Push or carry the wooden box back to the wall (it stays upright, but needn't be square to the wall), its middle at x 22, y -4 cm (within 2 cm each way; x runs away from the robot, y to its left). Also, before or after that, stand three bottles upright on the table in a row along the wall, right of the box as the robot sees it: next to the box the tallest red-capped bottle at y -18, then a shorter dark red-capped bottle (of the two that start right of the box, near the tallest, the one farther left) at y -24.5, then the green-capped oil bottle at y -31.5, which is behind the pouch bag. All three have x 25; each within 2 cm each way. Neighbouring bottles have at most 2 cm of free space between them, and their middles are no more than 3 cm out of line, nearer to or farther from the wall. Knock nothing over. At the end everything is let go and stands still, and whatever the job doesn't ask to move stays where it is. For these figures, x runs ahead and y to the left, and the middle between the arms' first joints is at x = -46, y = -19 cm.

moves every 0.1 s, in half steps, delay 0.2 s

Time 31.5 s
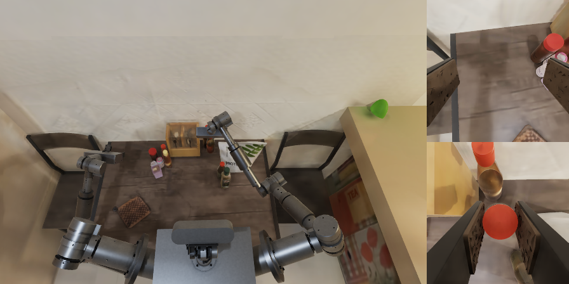C557 R500792453498590544600500505025e561763363 L375787417505580560600500492079e363791307

R538542559
R514540560
R497540542
R488542526
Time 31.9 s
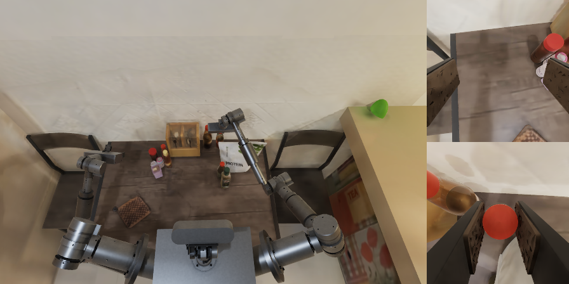C557 R512801467496590543600499510025e567764366 L375787417505580560600500492079e363791307

R489534514
R491524504
R496518501
R496516499
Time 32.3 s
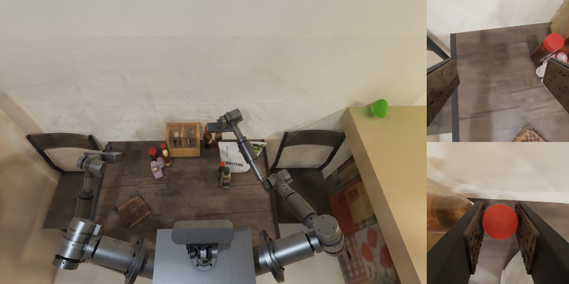C557 R510809472496590543599499510025e565761367 L375787417505580560600500492079e363791307

R498508500
hold
hold
hold
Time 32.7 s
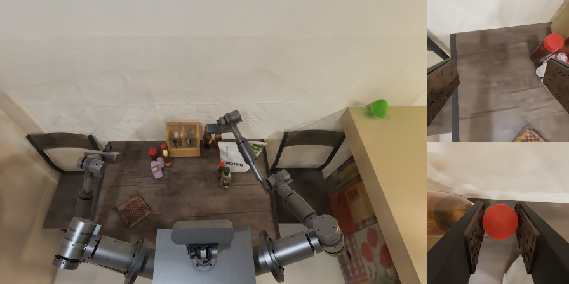C557 R509811472496590543599500510025e565761367 L375787417505580560600500492079e363791307

R500502500500498500517
R500500500500498500517
R500500500500500500509
hold
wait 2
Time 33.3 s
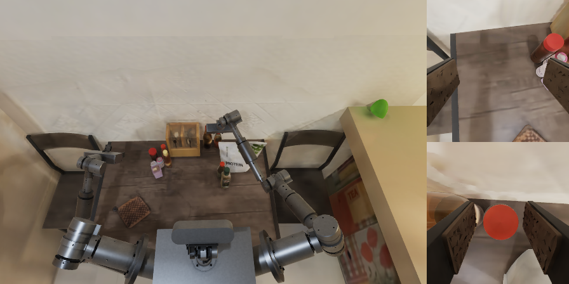C557 R509811472496590543599500510041e565761367 L375787417505580560600500492079e363791307

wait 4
R501482496
R502464490
R509446479
R513434470
R525420452
R534410436
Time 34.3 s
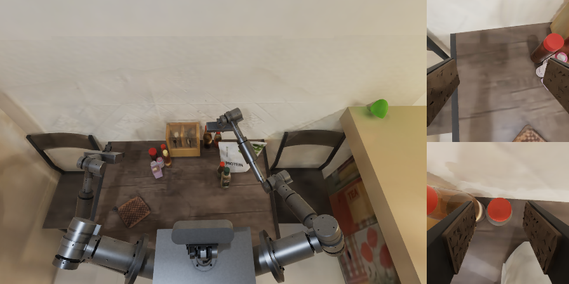C557 R509804470496590543599500511041e565762367 L375787417505580560600500492079e363791307

R528408426502500500500
R521408423506500501500
R514420417510500502500
R511432412514500501500e493532466
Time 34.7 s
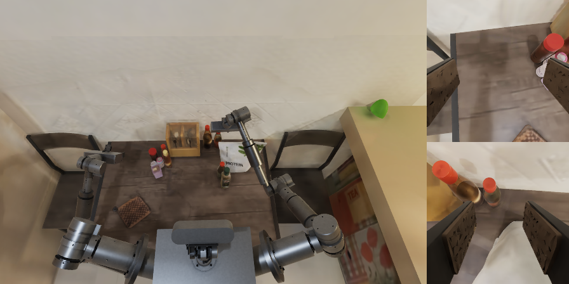C557 R516782454495589545599500511041e568767364 L375787417505580560600500492079e363791307

R509466410514500501509e496546450
R508496408512500503509
R510526398514500501506
R510546390516500501500
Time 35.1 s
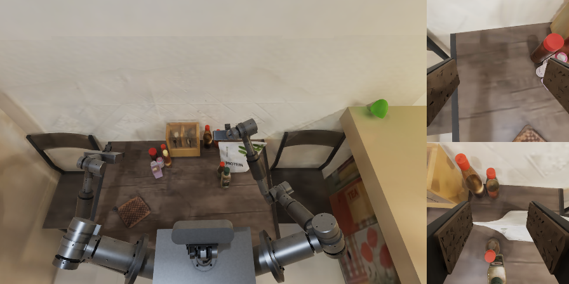C557 R519771435494584553599500511049e570775355 L375787417505580560600500492079e363791307

R510556386512500501500
R512558386510500500500
R512554396506500501500
R512550406502500500500
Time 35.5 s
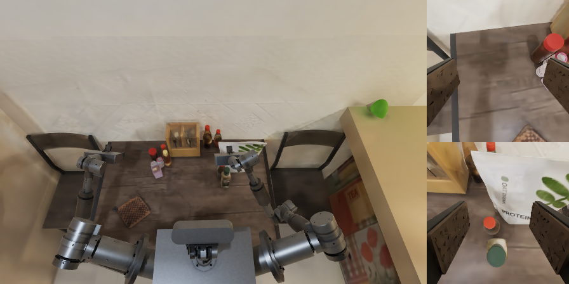C557 R521778415494579561599499510054e576788339 L375787417505580560600500492079e363791307

R508538434
R505526456e516514452
R502512480e506508471
R499504494
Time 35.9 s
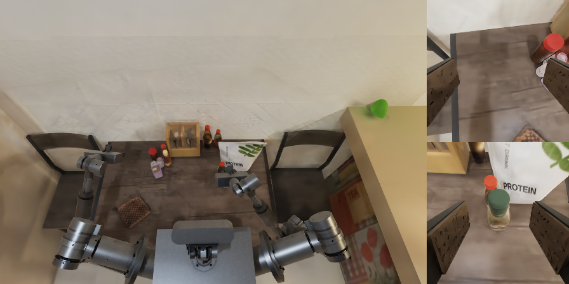C557 R523789394494577564599500510054e585796321 L375787417505580560600500492079e363791307

hold
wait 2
R497510512
R493522521
R494536529
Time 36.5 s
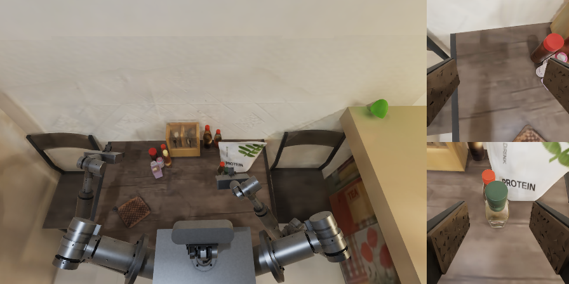C557 R523790393494577564599500510054e586796318 L375787417505580560600500492079e363791307

R493544540
R497540534500500500495
R496532526500500500495
R498524518
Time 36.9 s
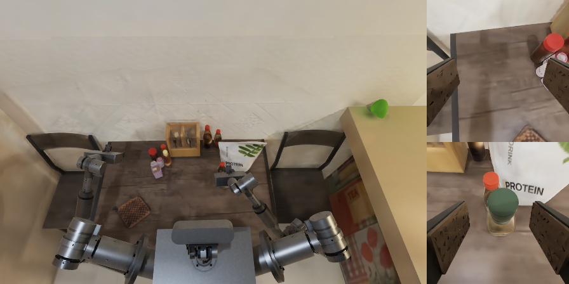C557 R521797400493577564599500511052e588797318 L375787417505580560600500492079e363791307

R499516514
R500508508500500500460
R502502502500500500460
R500500500500500500470
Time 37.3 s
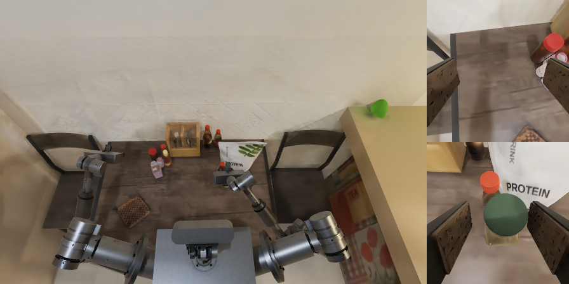C557 R520802404493577564599500511040e589797318 L375787417505580560600500492079e363791307

R500500500500500500472
R500500500500500500472
R500500500500500500472
hold
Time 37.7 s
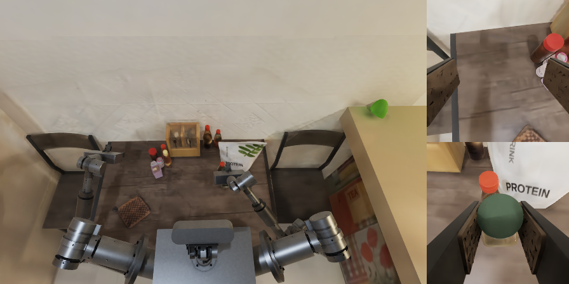C557 R520802404493577564599500511029e589797318 L375787417505580560600500492079e363791307

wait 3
R495484495
R488466487
R463456480
R440452475
R429454499
R425456525
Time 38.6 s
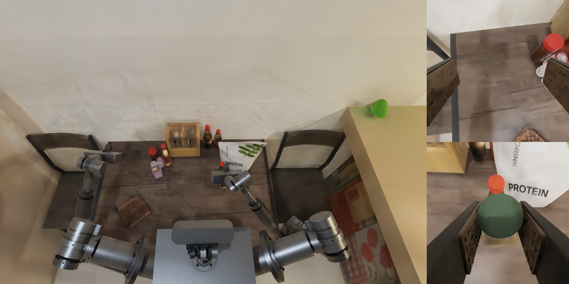C557 R516796401494577563600499510029e582795322 L375787417505580560600500492079e363791307

R429454556
R432450579
R449448593
R462450600e466446581
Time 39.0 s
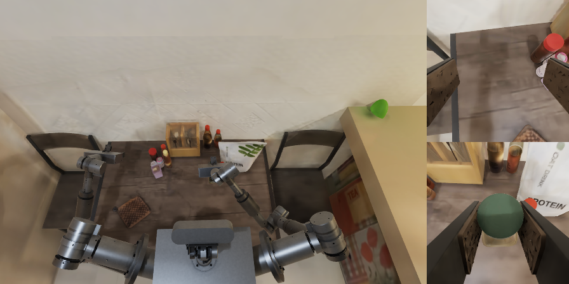C557 R501787408494578563600499510029e568788331 L375787417505580560600500492079e363791307

R475452605e477444579
R487450610
R503452607
R516450604
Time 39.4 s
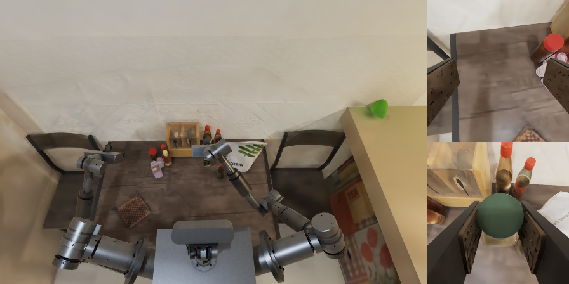C557 R493778430494578563599500510029e560777347 L375787417505580560600500492079e363791307

R544456589
R566460576e519480533
R587474560e531498519
R599486546
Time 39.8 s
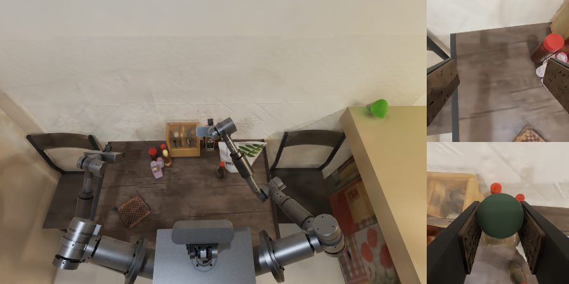C557 R497769448493577563599500511029e560768358 L375787417505580560600500492079e363791307

R598512540
R592534536
R572560536
R556576537
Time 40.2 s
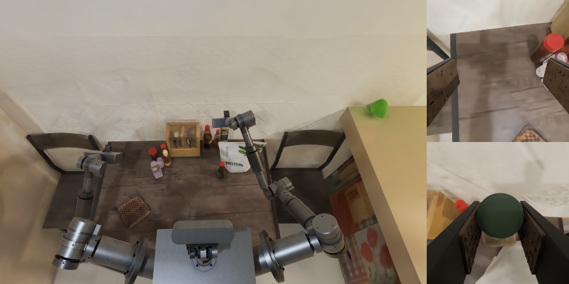C557 R517767459493577563599500511029e568769361 L375787417505580560600500492079e363791307

R525592536
R502602539
R491590531
R484574519
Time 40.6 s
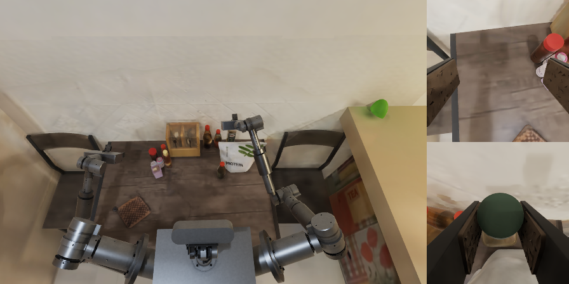C557 R529786469494577563599500510029e577776357 L375787417505580560600500492079e363791307

R486552509
R491534502
R493522503
R496516501
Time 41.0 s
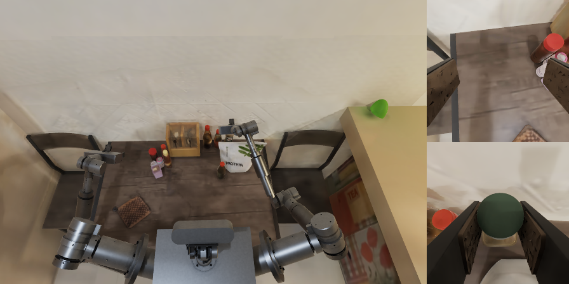C557 R526799472494577563599499511029e577778355 L375787417505580560600500492079e363791307

R498508500
R500502500
hold
hold
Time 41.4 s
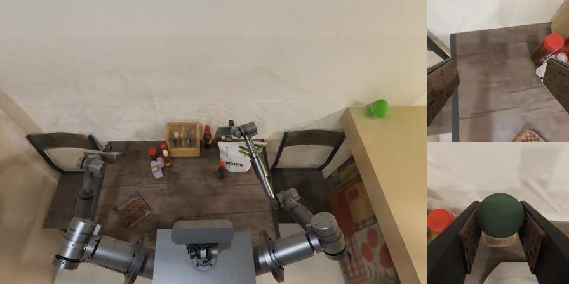C557 R525802473494577564599500510029e577778354 L375787417505580560600500492079e363791307

R500500500500500500517
R500500500500500500517
R500500500500500500509
hold
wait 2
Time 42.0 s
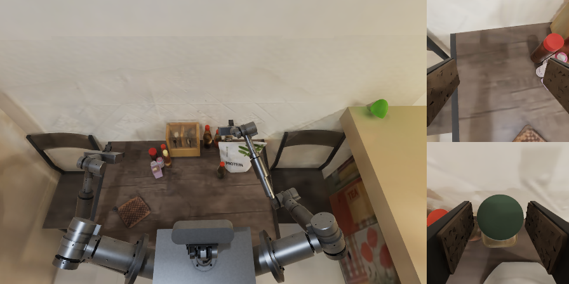C557 R525802473494577564599500510046e577778354 L375787417505580560600500492079e363791307

R499484494500500500509
R501468488500500500509
R504446474500500500508
R507428460500500500506
R507416448
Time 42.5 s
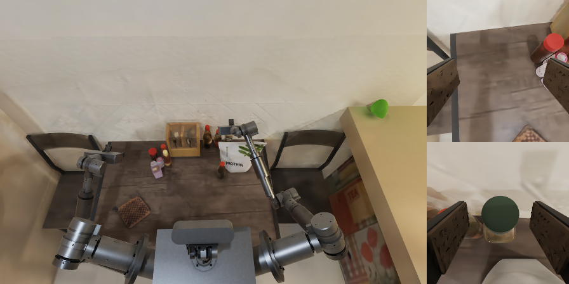C557 R525797471494577564599500510056e577778354 L375787417505580560600500492079e363791307

R509408441
R508416444
R509428451
R505450466
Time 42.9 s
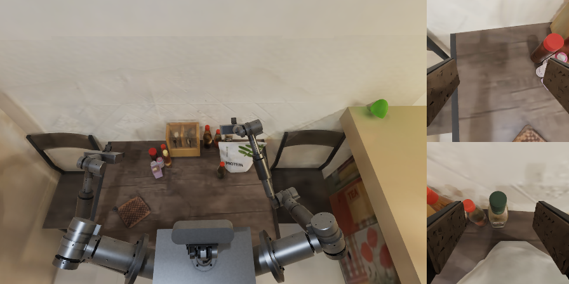C557 R527779459494577564599500510060e576778355 L375787417505580560600500492079e363791307

R503470478
R503484488
R500496498
hold
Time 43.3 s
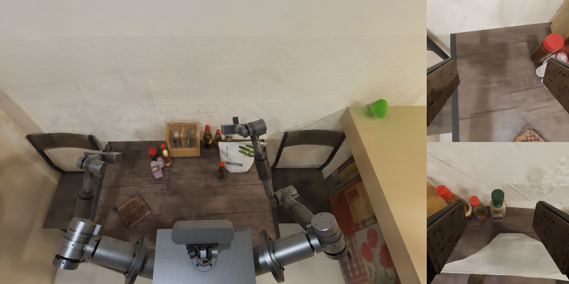C557 R528770453493577564599500510060e575776356 L375787417505580560600500492079e363791307

hold
hold
hold
hold
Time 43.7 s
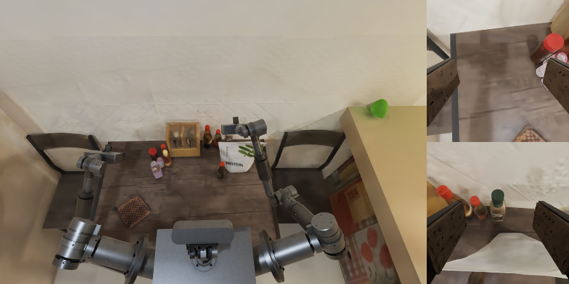C557 R528769452493577564599500510060e575776356 L375787417505580560600500492079e363791307

hold
hold
hold
hold
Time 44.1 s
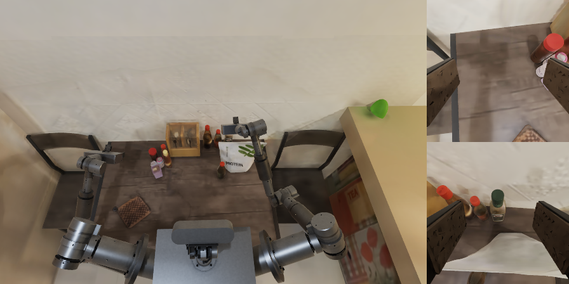C557 R528769452493577564599500510060e575776356 L375787417505580560600500492079e363791307

hold
hold
hold
hold
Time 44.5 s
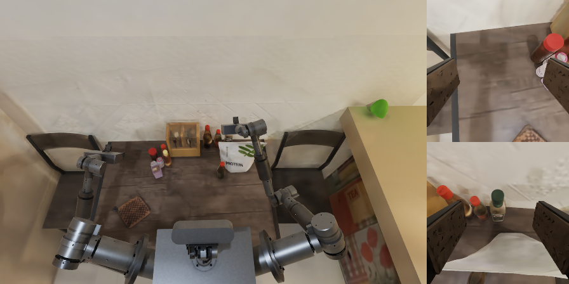C557 R528769452493577564599500510060e575776356 L375787417505580560600500492079e363791307

done
